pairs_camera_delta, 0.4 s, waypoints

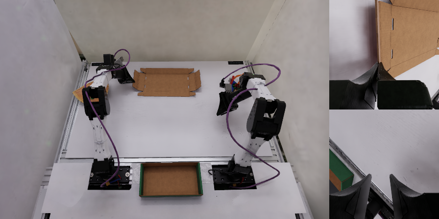R 296 16 970, -63 39 67, 73 -2 69, 35. L -204 -185 1163, 55 -8 83, 78 -31 -55, 2. Camera 937, -1 -51 -86

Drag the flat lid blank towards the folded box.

R: position x=+0 y=+0 z=+0 grip=+1 | L: position x=+0 y=+4 z=+2 rotation rx=-0.8 ry=-0.3 rz=+0.3 grip=-2
